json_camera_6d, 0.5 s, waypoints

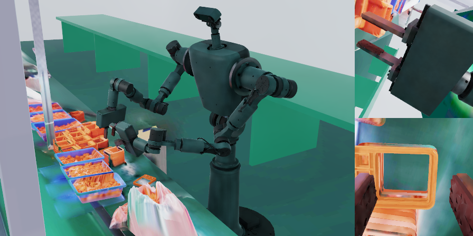R -332 82 1977, -16 88 45, 65 -25 71, 39. L -275 69 1829, -65 -22 73, -32 -79 -52, 86. Base. Camera 868, 0 -94 -34
{"right": {"position": [-0.332, 0.082, 1.977], "rotation": [-0.740, -0.411, 0.533, 0.653, -0.251, 0.714], "gripper": 0.039}, "left": {"position": [-0.275, 0.069, 1.829], "rotation": [-0.690, 0.571, -0.444, -0.317, -0.791, -0.524], "gripper": 0.086}, "base": [0.000, 0.000, 0.000]}

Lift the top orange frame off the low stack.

{"right": {"position": [-0.317, 0.098, 1.989], "rotation": [-0.740, -0.333, 0.584, 0.667, -0.254, 0.701], "gripper": 0.029}, "left": {"position": [-0.275, 0.069, 1.829], "rotation": [-0.690, 0.570, -0.445, -0.316, -0.791, -0.524], "gripper": 0.086}, "base": [0.000, 0.000, 0.000]}
